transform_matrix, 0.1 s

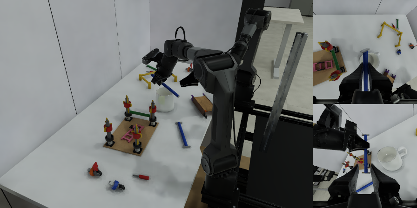R 228 -19 168, 80 49 -35, 20 -76 -62, 31. L 324 4 169, 39 -33 -86, -26 -93 25, 12. Camera -31 842 643, 34 -77 -55, -91 -41 0
right matrix: 0.569 0.199 0.797 0.228 -0.427 -0.757 0.494 -0.019 0.702 -0.622 -0.346 0.168; gripper: 0.031
left matrix: 0.885 -0.256 0.390 0.324 -0.123 -0.934 -0.334 0.004 0.450 0.248 -0.858 0.169; gripper: 0.012

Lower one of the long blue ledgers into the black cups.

right matrix: 0.572 0.193 0.797 0.226 -0.424 -0.763 0.489 -0.024 0.702 -0.617 -0.355 0.167; gripper: 0.032
left matrix: 0.884 -0.257 0.390 0.324 -0.123 -0.934 -0.336 0.004 0.450 0.249 -0.858 0.169; gripper: 0.003
